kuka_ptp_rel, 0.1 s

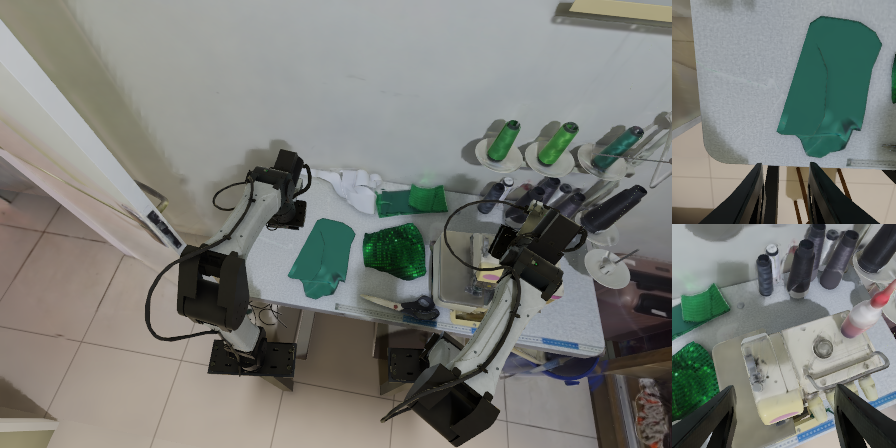R joints -37 56 59 -49 -6 -11, 235 -375 339, 61 -33 -72, -42 -90 6, 63. L joints -13 92 74 -62 -2 -9, 317 153 232, 18 -1 -98, -6 -100 0, 30. Camera -124 22 1047, 48 1 -88, 4 -100 1

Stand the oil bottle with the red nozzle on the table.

R: PTP_REL {A1 -1.19, A2 -0.49, A3 -1.45, A4 2.29, A5 -0.54, A6 0.26}
R: GRIP(62.0)
L: PTP_REL {A1 -0.69, A2 1.43, A3 -0.02, A4 0.94, A5 -0.02, A6 -0.71}
L: GRIP(30.3)
